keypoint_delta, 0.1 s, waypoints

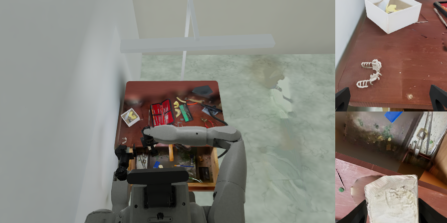R -122 1143 369, -1 100 6, -93 1 -37, 54. L -284 1182 367, -2 38 93, 100 -2 3, 89. Camera 1210, -1 88 47, 100 1 0

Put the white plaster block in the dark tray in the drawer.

R520550434462501476538499508 L500498500500500500500500500
